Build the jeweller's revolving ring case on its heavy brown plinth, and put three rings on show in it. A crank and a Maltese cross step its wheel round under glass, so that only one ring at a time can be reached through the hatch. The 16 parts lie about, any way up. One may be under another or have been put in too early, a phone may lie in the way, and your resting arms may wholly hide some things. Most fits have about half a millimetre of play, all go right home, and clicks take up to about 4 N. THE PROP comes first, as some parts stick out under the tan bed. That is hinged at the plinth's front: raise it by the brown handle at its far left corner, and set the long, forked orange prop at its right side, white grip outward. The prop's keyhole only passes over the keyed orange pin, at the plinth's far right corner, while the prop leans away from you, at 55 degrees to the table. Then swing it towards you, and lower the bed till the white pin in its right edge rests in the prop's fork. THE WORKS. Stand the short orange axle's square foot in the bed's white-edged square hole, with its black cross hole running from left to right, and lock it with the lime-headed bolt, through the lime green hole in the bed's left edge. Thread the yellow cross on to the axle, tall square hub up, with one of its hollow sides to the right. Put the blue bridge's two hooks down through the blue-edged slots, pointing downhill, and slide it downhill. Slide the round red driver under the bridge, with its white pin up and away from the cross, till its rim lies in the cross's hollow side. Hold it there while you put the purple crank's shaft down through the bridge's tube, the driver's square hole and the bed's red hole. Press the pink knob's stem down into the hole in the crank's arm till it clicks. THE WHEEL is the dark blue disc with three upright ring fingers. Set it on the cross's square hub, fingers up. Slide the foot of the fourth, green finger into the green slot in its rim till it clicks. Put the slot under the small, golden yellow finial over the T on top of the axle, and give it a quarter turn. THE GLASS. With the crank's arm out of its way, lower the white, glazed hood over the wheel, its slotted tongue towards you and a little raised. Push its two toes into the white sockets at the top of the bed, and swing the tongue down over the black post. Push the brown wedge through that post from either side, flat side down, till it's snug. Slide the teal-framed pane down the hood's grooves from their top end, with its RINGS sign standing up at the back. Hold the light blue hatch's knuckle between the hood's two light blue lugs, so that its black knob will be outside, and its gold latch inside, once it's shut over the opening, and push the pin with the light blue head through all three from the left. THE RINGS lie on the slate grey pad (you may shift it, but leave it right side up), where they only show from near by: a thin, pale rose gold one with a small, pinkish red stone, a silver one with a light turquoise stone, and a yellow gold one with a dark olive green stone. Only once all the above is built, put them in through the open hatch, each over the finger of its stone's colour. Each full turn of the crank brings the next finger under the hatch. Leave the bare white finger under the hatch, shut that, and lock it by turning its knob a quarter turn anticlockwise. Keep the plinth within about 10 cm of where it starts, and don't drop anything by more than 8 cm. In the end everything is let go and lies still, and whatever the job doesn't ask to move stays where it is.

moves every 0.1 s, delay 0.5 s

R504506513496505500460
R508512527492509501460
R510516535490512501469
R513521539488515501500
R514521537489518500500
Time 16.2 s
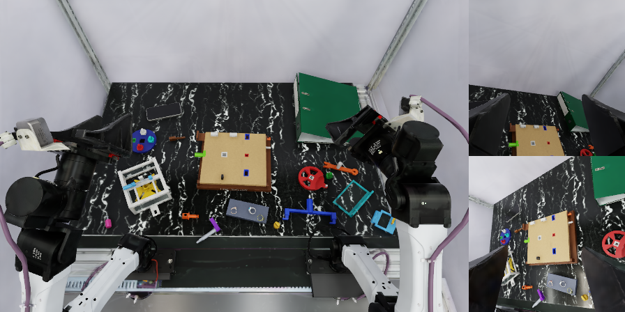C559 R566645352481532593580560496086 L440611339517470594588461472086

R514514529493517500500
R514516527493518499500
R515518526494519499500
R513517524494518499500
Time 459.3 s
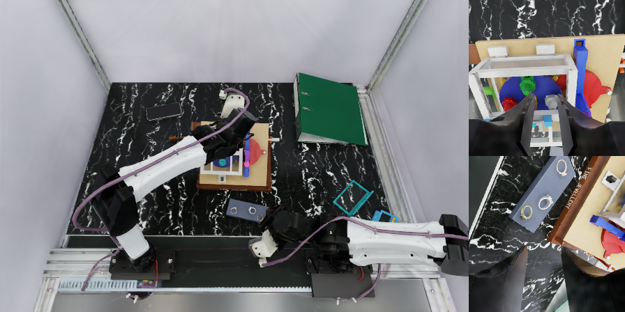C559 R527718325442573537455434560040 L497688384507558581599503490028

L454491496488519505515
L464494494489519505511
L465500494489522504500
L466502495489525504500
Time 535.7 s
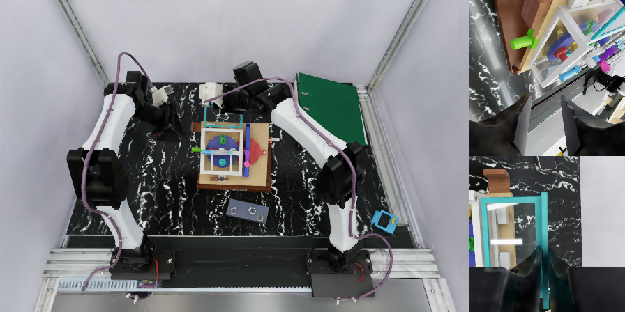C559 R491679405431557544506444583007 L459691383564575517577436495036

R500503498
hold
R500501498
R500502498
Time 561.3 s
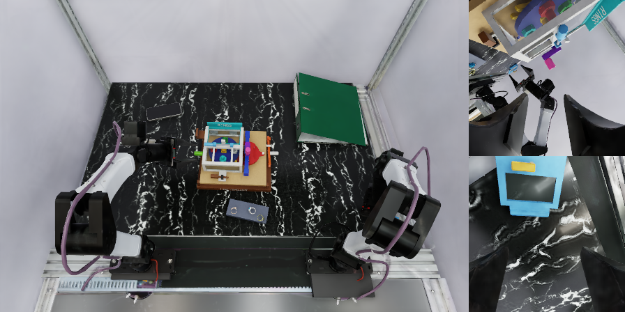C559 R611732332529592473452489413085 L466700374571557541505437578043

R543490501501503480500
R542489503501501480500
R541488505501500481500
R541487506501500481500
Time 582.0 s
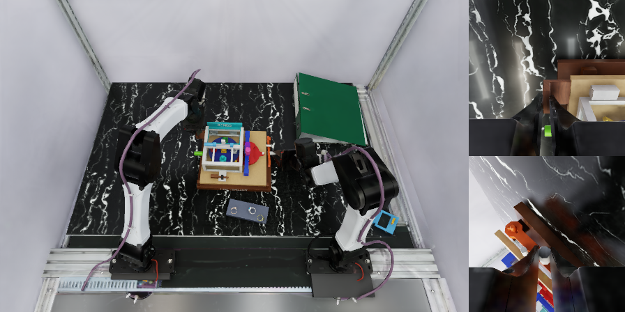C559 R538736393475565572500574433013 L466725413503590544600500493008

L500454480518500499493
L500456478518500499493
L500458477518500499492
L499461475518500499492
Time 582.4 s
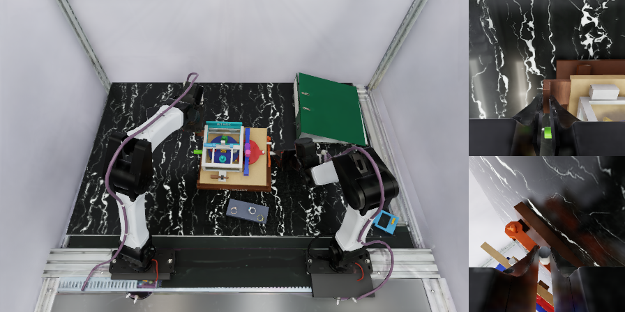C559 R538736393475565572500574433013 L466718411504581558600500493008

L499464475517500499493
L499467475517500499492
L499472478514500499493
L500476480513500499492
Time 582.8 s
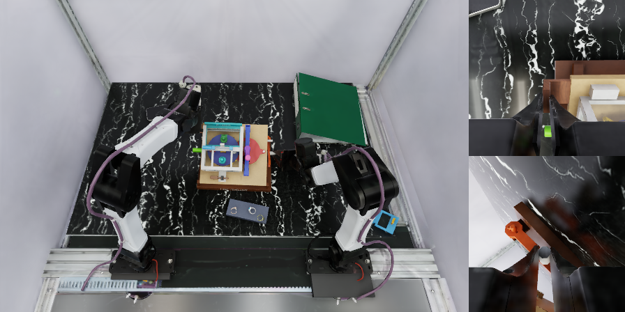C559 R538736393475565572500574433013 L465708406504570571600501493008

L500483485508500500492
L500487489505500500492
L500491493503500500492
L500492493
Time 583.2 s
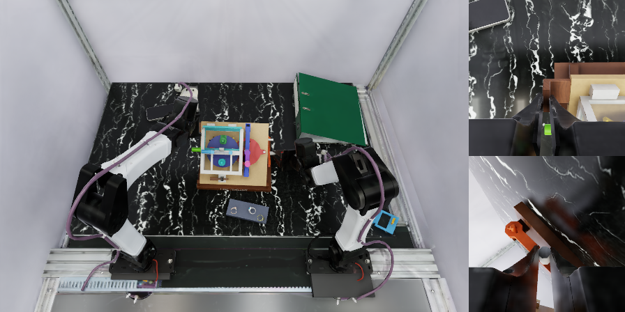C559 R538736393475565572500574433013 L465700401505558582600501493008

L500492493
L500492493
L500492494
L500494496
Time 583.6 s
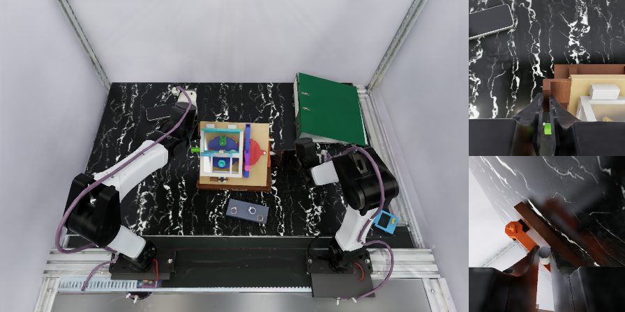C559 R538736393475565572500574433013 L465697398504552585600502494008

L501496498
L501498500
hold
hold
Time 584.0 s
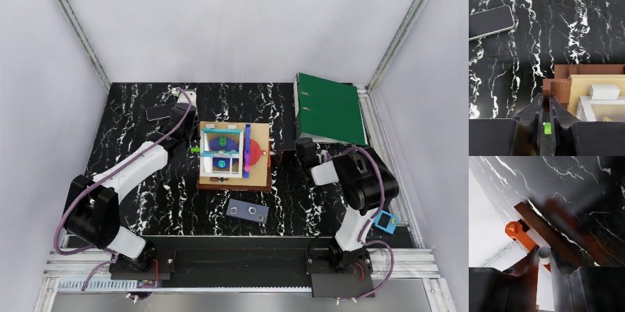C559 R538736393475565572500574433013 L465696397504551586600502494008

hold
R500497500498500500490
R501495500496500500490
R501494500493500500490
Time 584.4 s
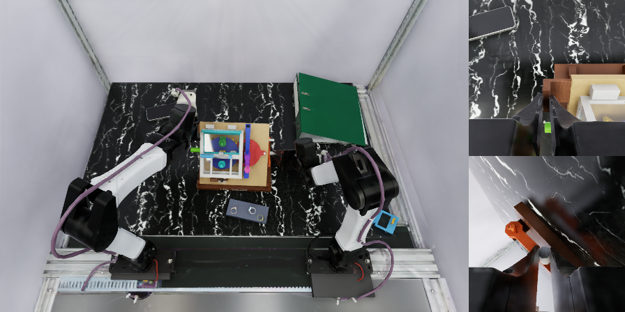C559 R538736393475565572500574433013 L465696396504550586600502494008

R501494500491500501490
R501493500488500501490
R502492500485500502490
R502490500482500502490
R502489500480500502490
R502489501478500502490
R502489501478500503490
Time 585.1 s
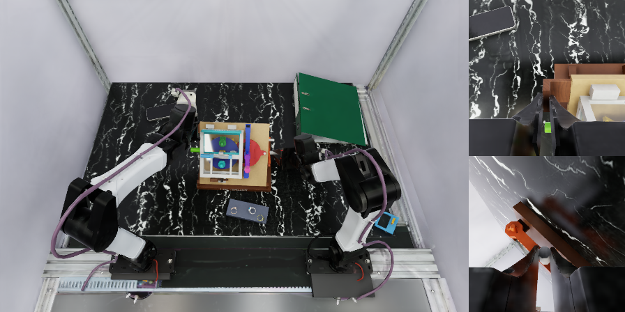C559 R538735392476570568500570428013 L465696396504550586600502494008

R502491501477500504490
R502494501477501504490
R502494501477501504490
R503495501476501504490
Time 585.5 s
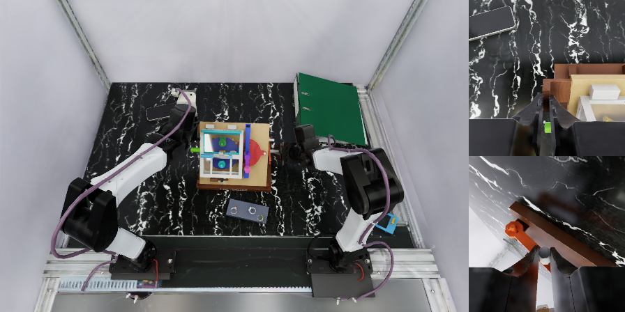C559 R538731393476582552501554416013 L465696396504550586600502494008

R503495501476501504490
R503495501476501504490
R503495501476501504490
R503495501476501504490
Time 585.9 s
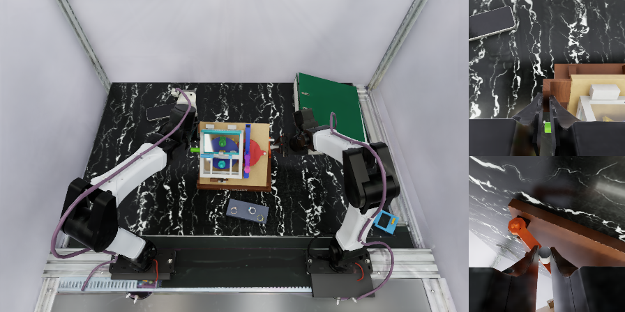C559 R538728394475590536501538407013 L465696396504550586600502494008

R503496501477501504490
R504497500478502504490
R503498498481502504490
R503499497484503504490
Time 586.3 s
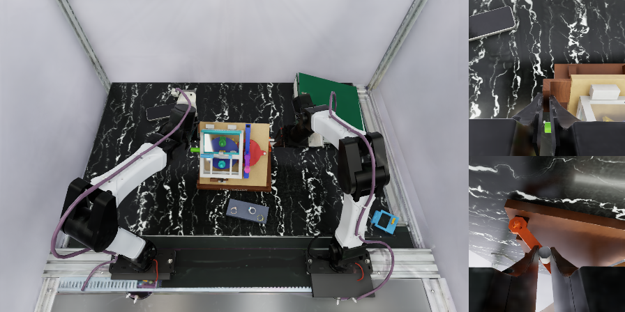C559 R538725395475595516500517401013 L465696396504550586600502494008

R503499496486503504490
R502499496486504504490
R502500495488504504490
R503501494490504504490
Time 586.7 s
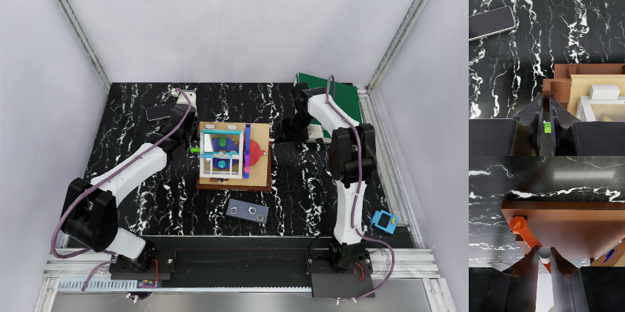C559 R537722398476597498499497400013 L465696396504550586600502494008

R503501494493504504490
R503502494493503504490
R503502494493503504490
R503502493493503504490
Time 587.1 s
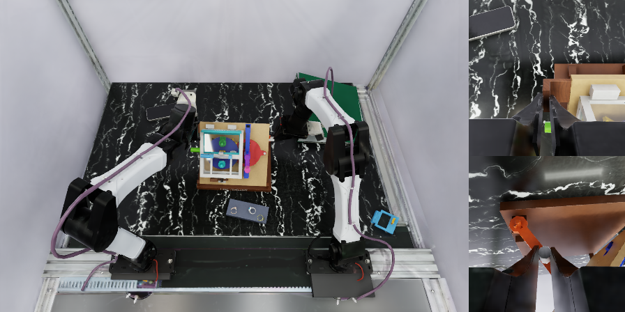C559 R537722399476597489498489401013 L465696396504550586600502494008

R503502493494503504490
R502502493494502503490
R502502493495501501490
R502502493496500500490
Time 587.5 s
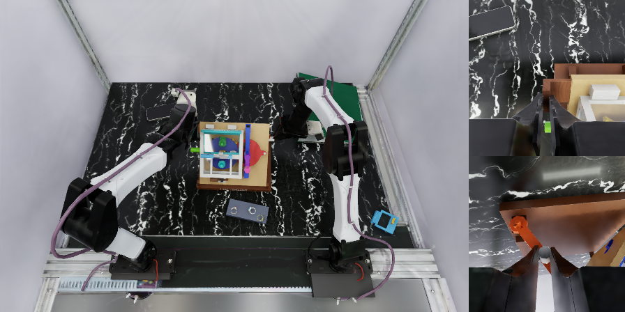C559 R537721399476596488498487401013 L465696396504550586600502494008

R502501493497500499490
R501502493497499499490
R502502494497499499490
R501502493
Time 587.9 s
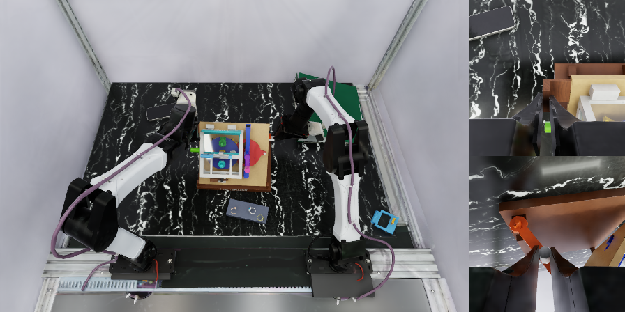C559 R537721399472595486496484401013 L465696396504550586600502494008

R501502494499499499490
R501503493
R502504493500500499490
R502504492
R502503491
R502503492499499497490
R502503492499499497490
R502503492499498497490
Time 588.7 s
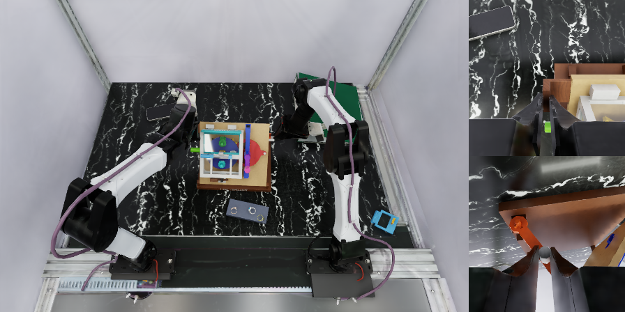C559 R537721399471595486495484401013 L465696396504550586600502494008

R502503493499499497490
R502503494499499497490
R501503494499499497490
R501502494498499498490
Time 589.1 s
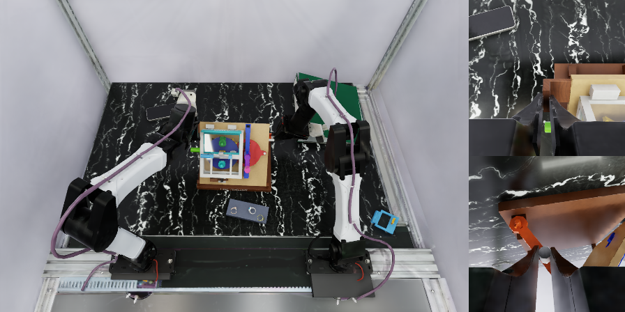C559 R538722399469594486495484401013 L465696396504550586600502494008

R501502495498499498490
R501502495498499498490
R501501495498499498490
R501502495498499498490
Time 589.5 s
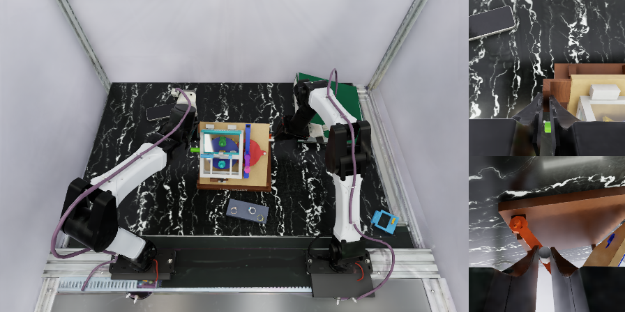C559 R538722399469594487495485401013 L465696396504550586600502494008

R502501496498499498490
R502501496
R502501496
R502501496
R502501496
R501501496
R501501496
R501501496
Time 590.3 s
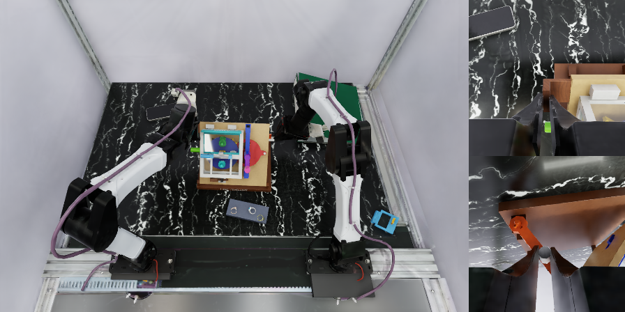C559 R538722399470595488495486401013 L465696396504550586600502494008

R501501496
R501501496
R501502496499500501490
R501502496501500502490
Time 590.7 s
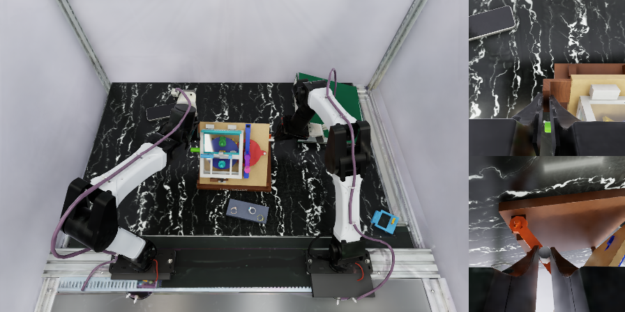C559 R538722399471595488495486401013 L465696396504550586600502494008

R501502496503501502490
R501502497504501503490
R500499501507501504490
R500497504508501504490
R500497504507501504490
R499496504505501504490
R499496505504501503490
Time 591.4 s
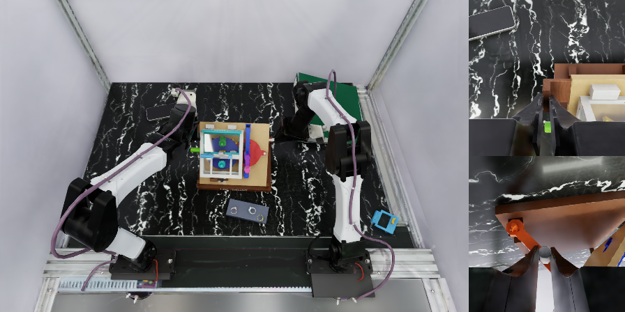C559 R538723397471595488495486401013 L465696396504550586600502494008

R499496505504501503490
R500496505504501503490
R500496505504501503490
R500496505503501502490
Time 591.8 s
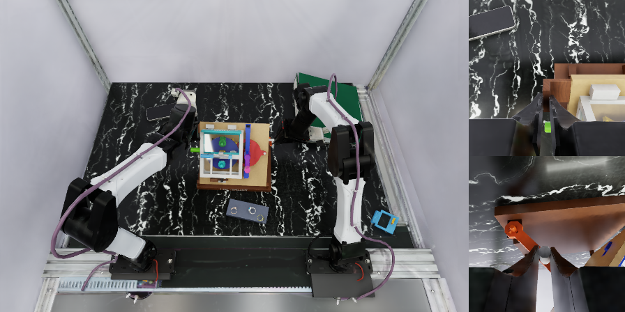C559 R538723396471595491495489401013 L465696396504550586600502494008

R500496505503500502490
R500496505
R500496505
R500496505
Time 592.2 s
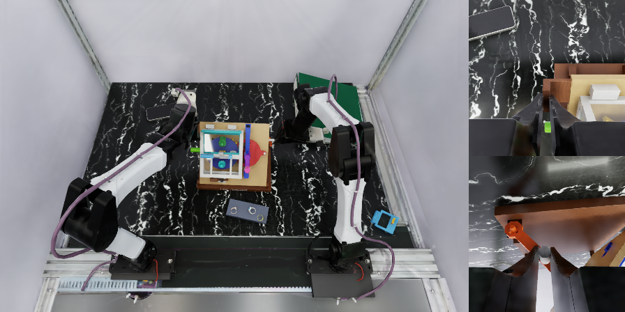C559 R538724396470595492495490401013 L465696396504550586600502494008

R500496504
R500496504
R500496503501500500490
R499496501499500500490
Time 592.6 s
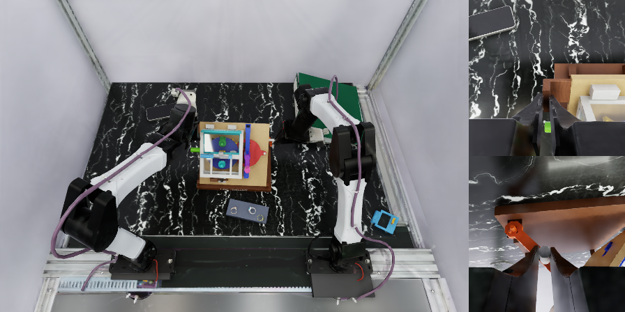C559 R538724396469595492495490401013 L465696396504550586600502494008

R499495502498500499490
R499495502497500499490
R499495502496500499490
R499496501495500498490
R499495501495500498490
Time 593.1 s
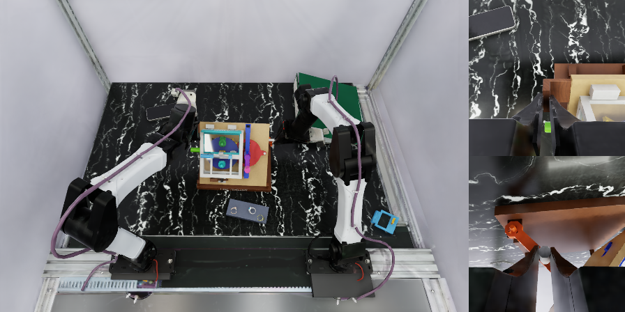C559 R538724396469595493495491401013 L465696396504550586600502494008

R499495502495500498490
R498496501495500498490
R498496501495500498490
R498496501495500498490
R498496501495500498490
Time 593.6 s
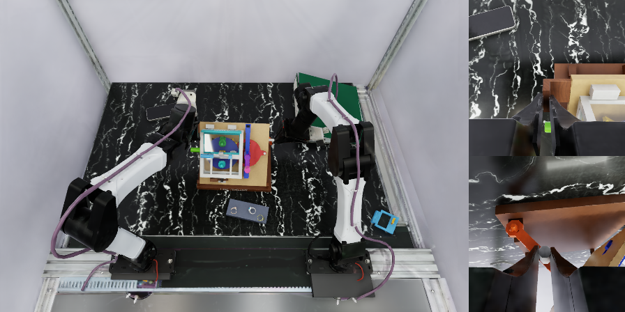C559 R538723397469595491495489401013 L465696396504550586600502494008

R498496501496500498490
R498497501497500499490
R498497500
R498497500
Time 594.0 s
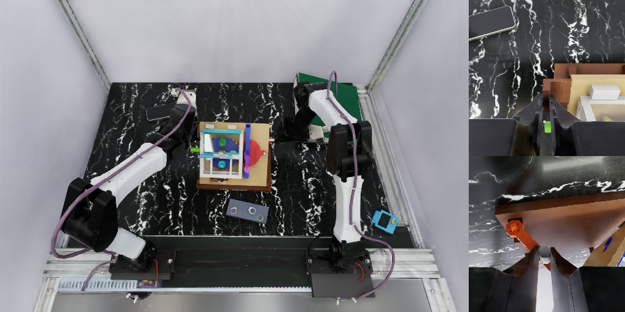C559 R538723397470595487495485401013 L465696396504550586600502494008

R498497500
R498497500
R499498500
R499498500
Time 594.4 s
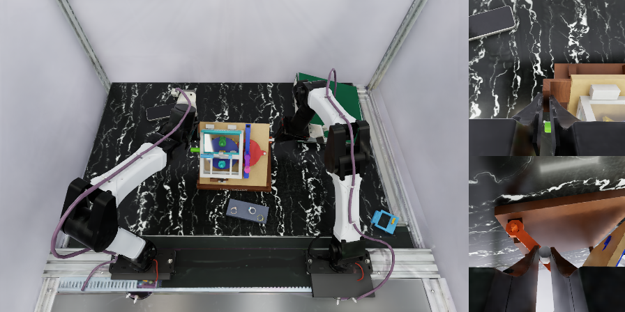C559 R538722398471595485495483402013 L465696396504550586600502494008

R499498500
R499498500
hold
hold
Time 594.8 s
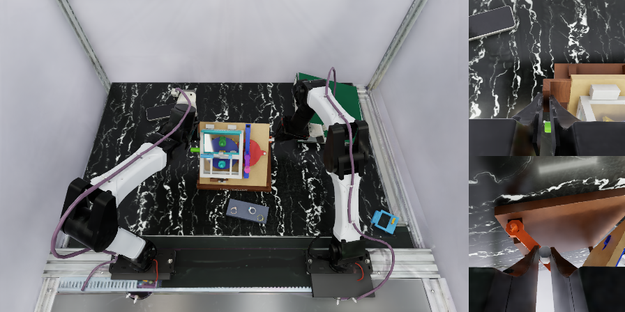C559 R538722398472595484496482402013 L465696396504550586600502494008

hold
hold
hold
hold
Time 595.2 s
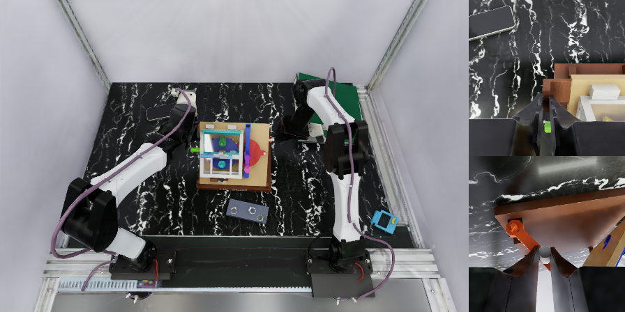C559 R538722398472595484495482402013 L465696396504550586600502494008

L500501502499500500492
L499503503498500501492
L499504505496500501492
L500505506496500501492
L500506506495500501492
L501505505496500501492
L500505505496500501492
L500505504496500501492
L499505505496500501492
L500505505495500501492
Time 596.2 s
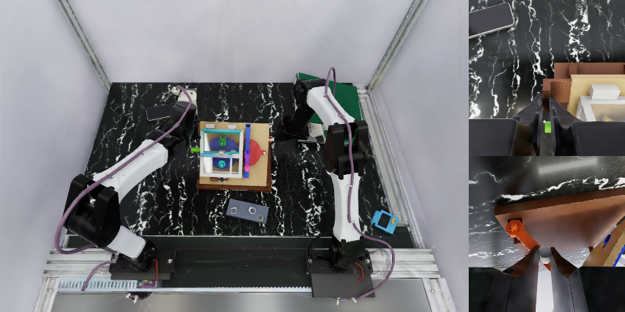C559 R538722398472595484495482402013 L465697397504553584600502494008

L500506505495500501492
L500506505495500501492
L500506505496500500492
L500507505495500500492
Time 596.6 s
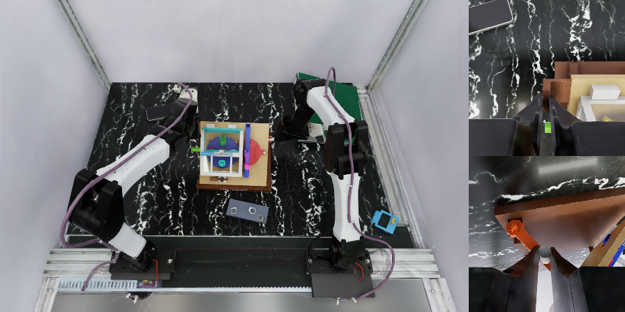C559 R538722398472595484495481402013 L465698399504557582600502494008

L500505504497500500492
L500503502
L500502501
L500502501
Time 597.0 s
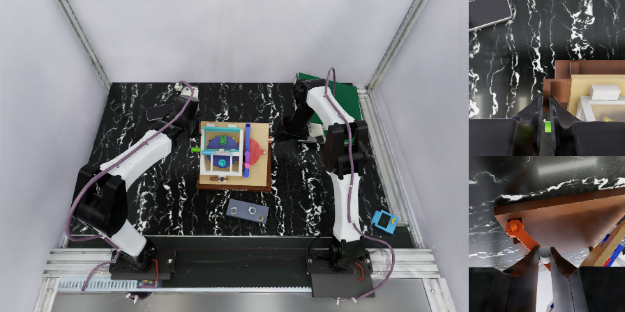C559 R538722398472595483495481402013 L465700400503561579600503494008

L500502501
L500502501
L500502501
L500502501
